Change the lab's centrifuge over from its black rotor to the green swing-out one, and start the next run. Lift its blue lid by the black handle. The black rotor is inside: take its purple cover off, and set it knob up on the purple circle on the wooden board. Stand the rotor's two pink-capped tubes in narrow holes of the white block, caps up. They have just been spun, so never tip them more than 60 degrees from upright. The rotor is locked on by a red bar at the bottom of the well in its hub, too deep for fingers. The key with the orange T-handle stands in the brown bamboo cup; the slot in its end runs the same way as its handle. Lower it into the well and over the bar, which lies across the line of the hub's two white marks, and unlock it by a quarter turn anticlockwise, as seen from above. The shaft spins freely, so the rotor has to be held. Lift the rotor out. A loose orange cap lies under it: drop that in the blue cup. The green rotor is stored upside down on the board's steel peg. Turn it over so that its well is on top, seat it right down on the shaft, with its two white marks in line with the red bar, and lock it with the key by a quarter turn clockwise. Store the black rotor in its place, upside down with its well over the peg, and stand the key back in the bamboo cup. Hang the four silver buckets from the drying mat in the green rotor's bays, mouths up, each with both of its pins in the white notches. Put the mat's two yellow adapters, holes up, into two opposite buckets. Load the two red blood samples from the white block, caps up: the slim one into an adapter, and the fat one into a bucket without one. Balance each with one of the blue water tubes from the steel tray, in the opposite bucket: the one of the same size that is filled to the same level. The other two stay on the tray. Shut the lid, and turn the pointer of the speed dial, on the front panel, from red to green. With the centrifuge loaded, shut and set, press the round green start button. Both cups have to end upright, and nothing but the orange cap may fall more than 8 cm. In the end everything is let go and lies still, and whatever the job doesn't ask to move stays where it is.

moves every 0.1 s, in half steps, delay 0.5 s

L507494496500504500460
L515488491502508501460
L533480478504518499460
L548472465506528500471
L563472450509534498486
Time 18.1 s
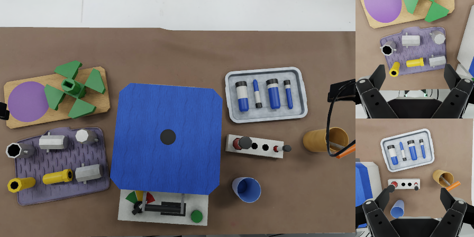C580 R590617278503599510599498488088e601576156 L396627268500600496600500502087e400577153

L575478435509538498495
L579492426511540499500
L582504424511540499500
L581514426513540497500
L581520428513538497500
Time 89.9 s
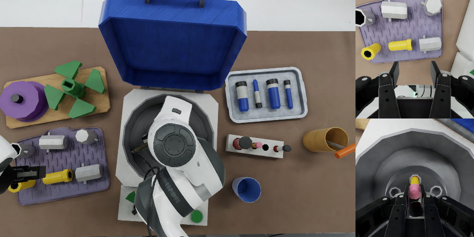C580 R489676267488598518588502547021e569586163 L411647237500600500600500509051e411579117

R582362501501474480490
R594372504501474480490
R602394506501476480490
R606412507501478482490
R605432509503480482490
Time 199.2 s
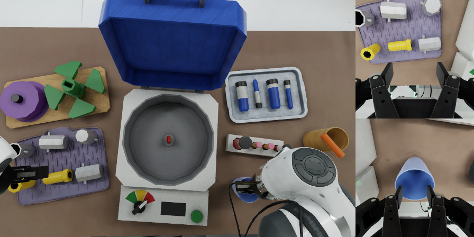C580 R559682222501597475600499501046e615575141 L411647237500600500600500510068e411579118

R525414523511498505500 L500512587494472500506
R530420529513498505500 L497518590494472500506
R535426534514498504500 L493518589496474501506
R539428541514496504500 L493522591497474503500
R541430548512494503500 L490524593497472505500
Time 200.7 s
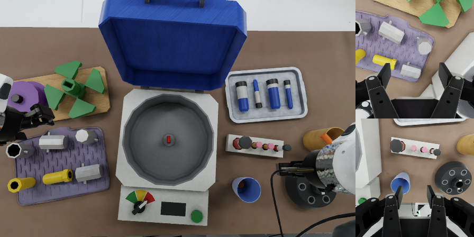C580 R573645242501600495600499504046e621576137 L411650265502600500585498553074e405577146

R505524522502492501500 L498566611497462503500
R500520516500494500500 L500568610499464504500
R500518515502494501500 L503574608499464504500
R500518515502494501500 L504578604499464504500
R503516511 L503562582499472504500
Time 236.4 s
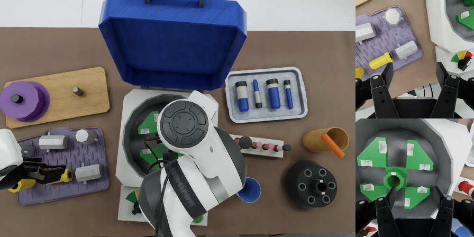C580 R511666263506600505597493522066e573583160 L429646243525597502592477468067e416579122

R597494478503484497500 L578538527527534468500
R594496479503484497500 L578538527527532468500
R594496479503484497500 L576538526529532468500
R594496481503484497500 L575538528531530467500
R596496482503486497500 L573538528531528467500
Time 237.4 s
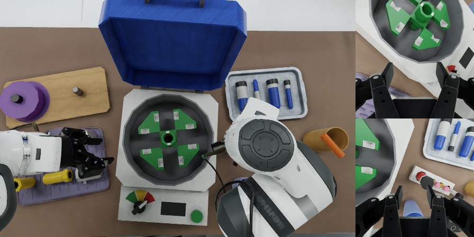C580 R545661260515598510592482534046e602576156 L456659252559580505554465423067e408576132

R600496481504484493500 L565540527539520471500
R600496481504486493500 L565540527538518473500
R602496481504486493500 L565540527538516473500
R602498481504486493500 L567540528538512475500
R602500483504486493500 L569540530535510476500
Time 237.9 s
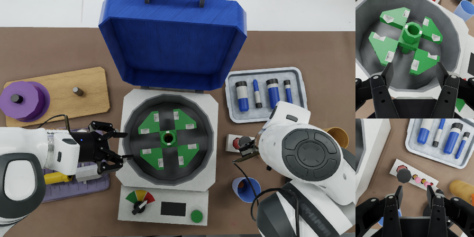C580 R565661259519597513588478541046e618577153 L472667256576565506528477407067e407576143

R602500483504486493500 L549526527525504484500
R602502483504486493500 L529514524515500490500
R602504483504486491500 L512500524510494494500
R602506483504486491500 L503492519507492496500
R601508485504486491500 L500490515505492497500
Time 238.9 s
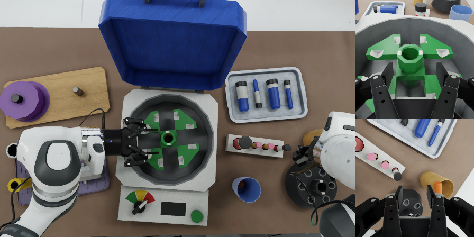C580 R599663257526595518579468552046e638582142 L487677260588548508510498400067e407579158

R544514499505494497500 L493498496
R537514499505494497500 L495498497
R533512500504494499500 L495498495
R532514502504494499500 L498498493
R531512502504494499500 L498498493
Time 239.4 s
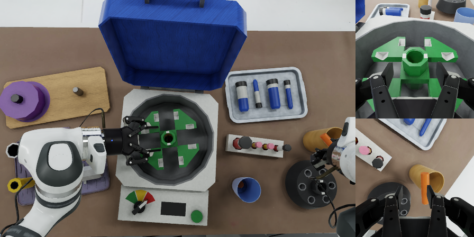C580 R611666256529594519575465556046e643584138 L488676261588547511513499401067e407579158

R529512501504494499500 L500498494
R527510501504494499500 L500496494
R527510501504494499500 L499496496
R527508501504494499500 L499496498
R523506500506496500500
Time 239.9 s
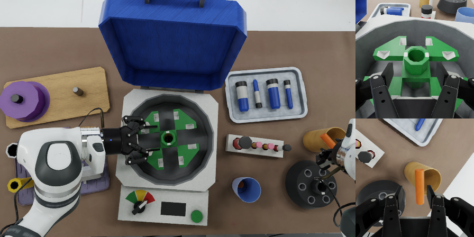C580 R616669257531593519574464557046e644585137 L487676261587547511513499401067e407579158

R517502498506496502500
R513500499506496502500
R511498499
R511498499
R511498499
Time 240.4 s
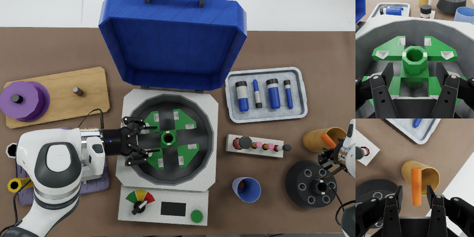C580 R619670257531593520573463558046e644585137 L487676261587547512513500401067e407579157

R509498496
R507500498
hold
hold
hold
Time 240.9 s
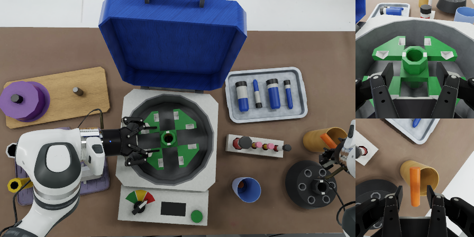C580 R620671257531593521572462558046e645585136 L487676261587547512513500401067e407579157

hold
hold
hold
R503510505 L514508502
R506518508 L526514505
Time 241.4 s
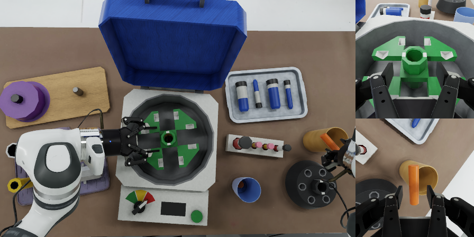C580 R620670257530593523572463558046e648587134 L487676261587547511513500401067e407579157

R507518506 L526514505
R506522508 L533522507
R506520508 L535526509
R506520510 L536530514
R506520510 L535530517
R505518512 L534528519
R505516512499504496500 L534526521
R505516512499504496500 L533526523
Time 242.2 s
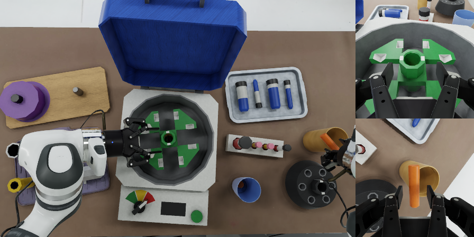C580 R621673257529593523572463558046e648587134 L489676260588546511513499401067e407579157

R505516512500504494500 L531526523
R503512511500504494500 L527522522
R503508511500504494500 L522520520
R503506511500506494500 L517518521
R503504511500506494500 L516516519
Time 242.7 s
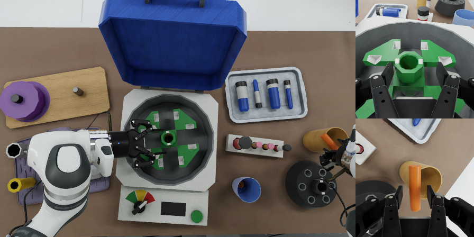C580 R622676257527593524573464559046e649588134 L493678259588546510513498401067e408579159

R503504511500506494500 L516516519
R503504511500506494500 L516516519
R503502511500506494500 L514516516
R504498509 L512512511
R502494507 L506506508
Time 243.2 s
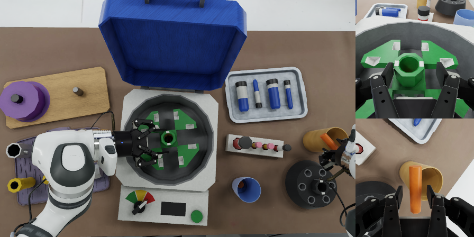C580 R622677257527593524572464559046e648587135 L494679260588546510513498401067e408580161

R501494504 L501502504
hold
R499498496 L497496497
R498500493 L497496497
R498502493 L497496497
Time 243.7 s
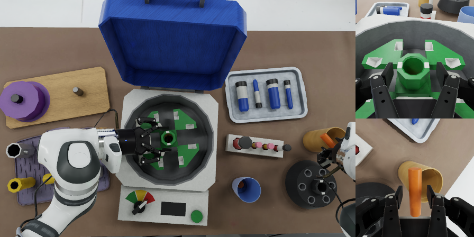C580 R623678259531592523572461557046e645585137 L496681262588547511513499401067e409581164

R498502493 L497496495
R498502493 L497496495
R498500493 L497496497
R496500493 L497496495
R496500493 L497496497
R496500493 L497496495
R498500493 L497496495
R497500495 L497496497
R497500495 L497496495
R497500495 L497498495
R497500495 L497500495
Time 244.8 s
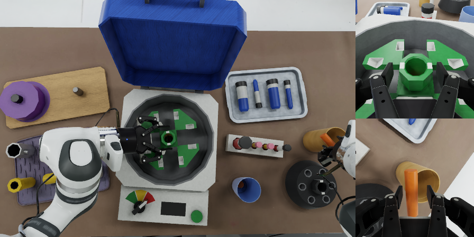C580 R623677259532592523573461557046e645585137 L496681262588547511513499401067e409581164

R497500497499498502460 L497502495500502500460
R499500498499498502460 L497502497500502500460
R500500500500498500460 L499502498500502500460
R500500500500498500471 L498500499500502500460
R502500501500498500480 L498500499500502500460
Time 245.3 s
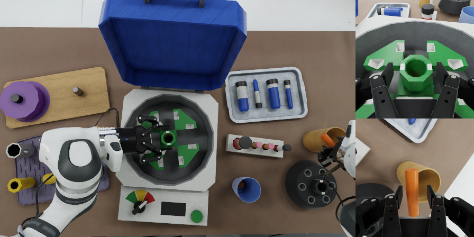C580 R623677259531592523573462557045e645585137 L496680262588547511513500401067e409581164

R502500501500498500480 L498500499500502500460
R502500501500498500480 L498500499500502500460
hold
hold
hold
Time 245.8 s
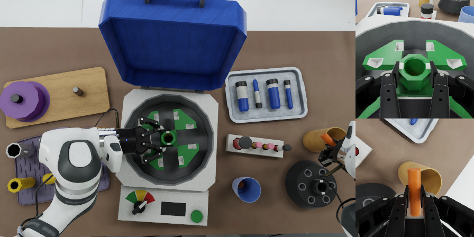C580 R622677259530593523573462557021e646586137 L496681262587547511513500401045e409581164

hold
hold
hold
hold
hold
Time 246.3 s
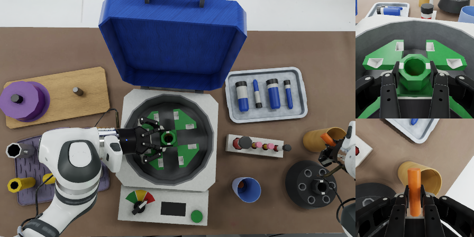C580 R622677259530593523573462557021e646586137 L496681262588547511513500401045e409581164

hold
hold
hold
R499494502498500501490
R501488502
R505466505494500509490
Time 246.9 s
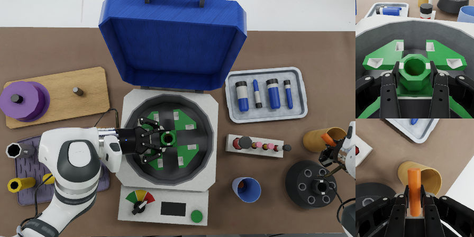C580 R623677258530593523573463558021e646586136 L496681262588547511512500401045e408581164

R508446508488500513490
R515410514484502521490
R519382522479502524490
R520358528478502527490
R515344531476500529490
R500344533479502525490
R486350536482504522490
R458372532486506513490
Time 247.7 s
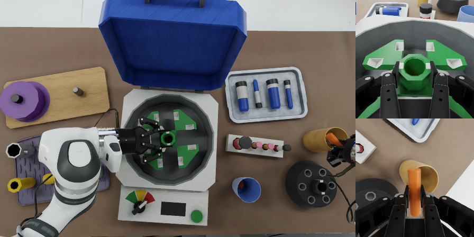C580 R625669258521596516576473560020e648587136 L496681262588547511512500401045e408581164

R436390531488510505490
R417418526493512496490
R403436524494514490490
R395452520495518488490
R391460515495520486490
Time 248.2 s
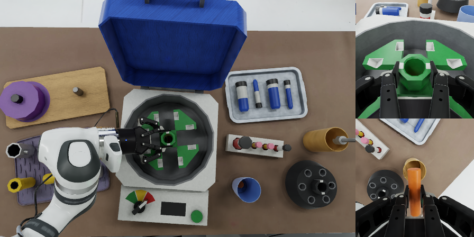C580 R628644261502600505579496561020e649587141 L496681262588547510512500401045e408581164

R389462512495520486490
R390464510497522489490
R388466510497522489490
R388470510499522489490
R386472507499520489490
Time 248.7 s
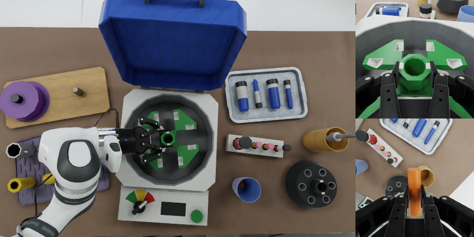C580 R613634263497600502581501559020e644585147 L496681262588547510512500401045e408581164

R384474509499520489490
R382476508499520489490
R382478510499520489490
R382480510501520490490
R381482512501520488490
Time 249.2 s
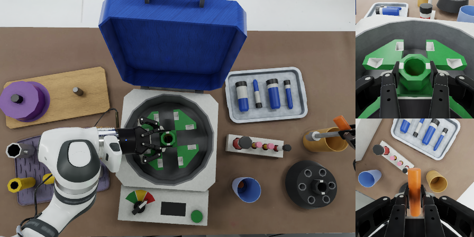C580 R596631263498600501585501553020e635581151 L496681262588547510512500401045e408581164

R379484512503522488490
R377484513503522488490
R376486515503520490490
R376488515503520490490
R378490517505520489490
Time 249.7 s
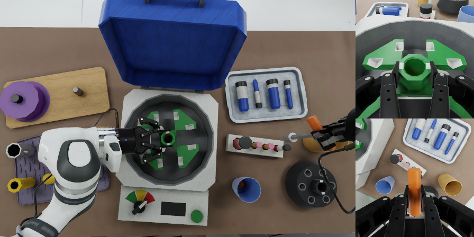C580 R578630262497600499588503547020e626579154 L496681262588547511512500401045e408581164

R378492517505520489490
R374494516505520489490
R374496516505520489490
R374498516505520487490
R374500516505520487490
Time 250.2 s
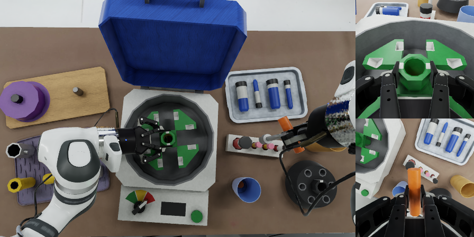C580 R561629261496600498591504540020e614577157 L496681262588547511512500401045e408581164

R372502514505520487490
R373506510505520487490
R376508509505520487490
R378512507504518486490
R378516507504518486490
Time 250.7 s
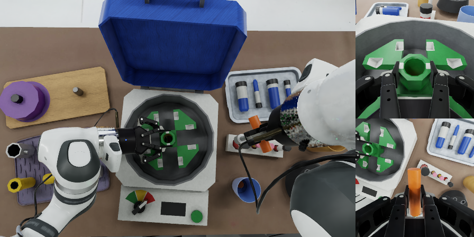C580 R543629261495600497594505534020e599576158 L496681262588547511512500401045e408581164

R376520507504518486490
R375528504504518486490
R373532504502518486490
R375540502501518488490
R384546502501516488490
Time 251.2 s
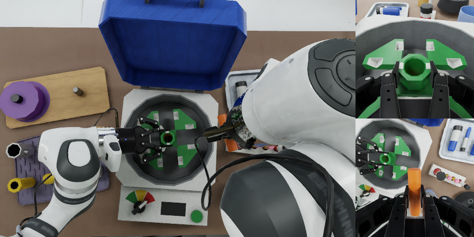C580 R523629261495600498597506526020e582580160 L496681262588547511512500401045e408581164

R404546504503512488490
R417548501503510488490
R428548500501510490490
R433546497501510490490
R436544498502510492490
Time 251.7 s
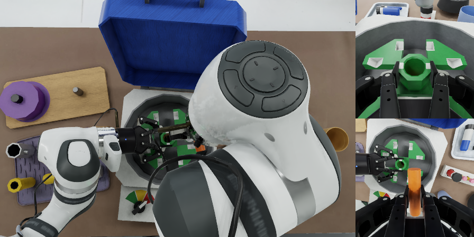C580 R507632262495600498598505518020e570585162 L496681262588547511512500401045e408581164

R445540498502508492490
R447540498502506492490
R449540499502506492490
R449544499504506493490
R448546501504506493490
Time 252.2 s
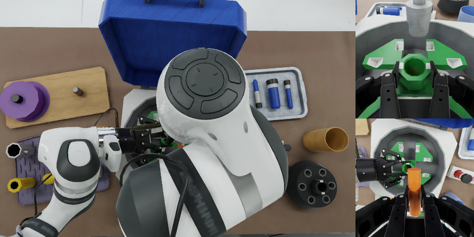C580 R501636262497600498599503515021e565588164 L496681262588547511512500401045e408581164

R449550499504506493490
R453546498502506494490
R455542497502506494490
R458538495502506494490
R458536495502506494490
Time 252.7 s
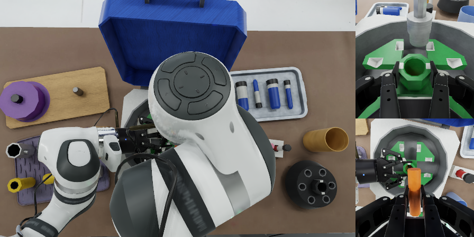C580 R499638262498600498599503515021e564589164 L496681262588547511512500401045e408581164

R458536495502506494490
R458536495502504494490
R463532499502504494490
R475524502503502495490
R485510502
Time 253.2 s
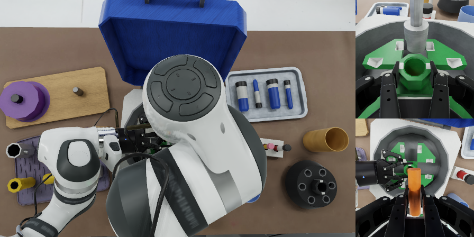C580 R499639262498600498599502514021e563590164 L496681262588547511512500401045e408581164

R495498503
R501490498
R505490497
R507494498
R507498496
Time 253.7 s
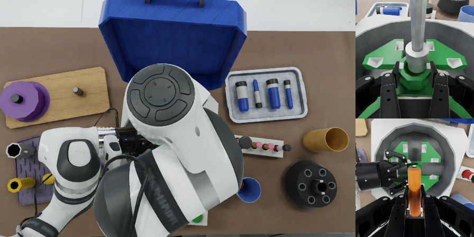C580 R494645262500600499599500512021e560592165 L496681262588547511512500401045e408581164

R506498493
R504500493
R504500493
R504502493
R503502495
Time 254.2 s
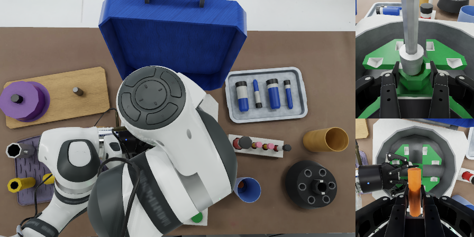C580 R493643262500600500599500512021e559592165 L496681262588547511512500401045e408581164

R503500497
R503500497
R503500497
hold
hold
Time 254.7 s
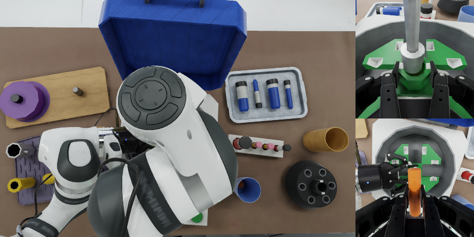C580 R494644262501600500599499512020e559592165 L496681262588547511512500401045e408581164

hold
hold
hold
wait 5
R499502504501500498490
R497502503502500494490
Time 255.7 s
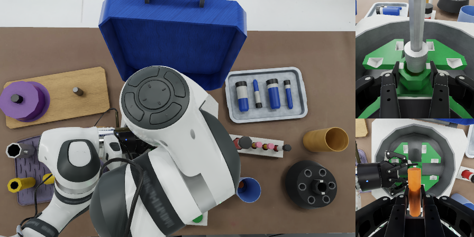C580 R494643261500600499599500512020e559592164 L496681262588547511512500401045e408581164

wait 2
R499500504
R500500506
R502500507
R502500509
R500502508
R500502508
R502502507
R503500505
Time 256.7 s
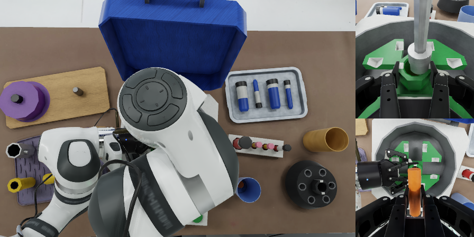C580 R494643260501600499599499513020e559592165 L496681262588547511512500401045e408581164

hold
hold
R499498498
R499498498
hold
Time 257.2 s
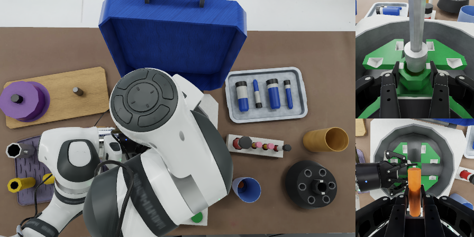C580 R494644262503600500599497513020e558593165 L496681262588547511512500401045e408581164

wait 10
R499506498
R497512495
R497514495
R499520498
R501524498
R500526500
R500528500
R498528499
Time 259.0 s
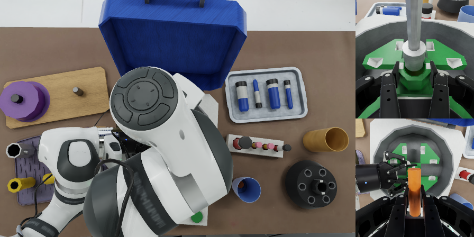C580 R493644262503600500599497512020e558593165 L496681262588547511512500401045e408581164

R501528498
R499528498
R499528498
R499524498
R501524498
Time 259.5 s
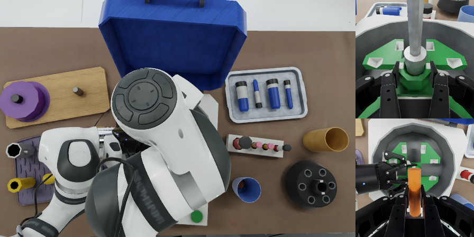C580 R494646262503600499599497512020e558593165 L496681262588547511512500401045e408581164

R501526498
R501524498
R501526496
R501526496
R501524496
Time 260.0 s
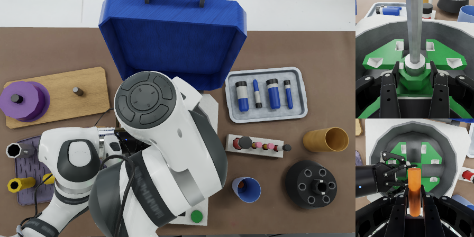C580 R493650262503600499599497512020e558593165 L496681262588547511512500401045e408581164

R501524496501498504490
R501524496
R502522494
R502522494
R502524494
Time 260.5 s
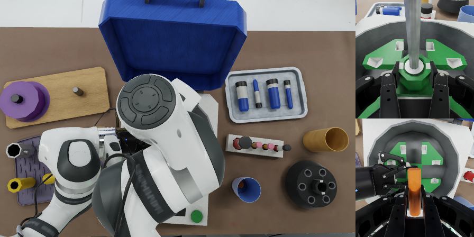C580 R493653262503600499599497511020e557593164 L496681262588547511512500401045e408581164

R502522494
R502522492
R502522492
R502520492
R502520492
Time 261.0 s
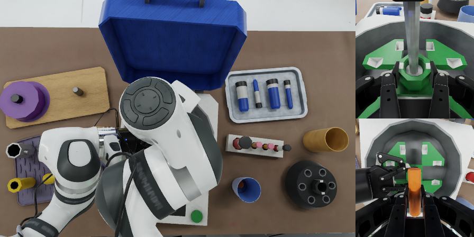C580 R493657262503600499599497511020e557593164 L496681262588547511512500401045e408581164

R502522492
R502520492
R502522492
R502522492
R502520492
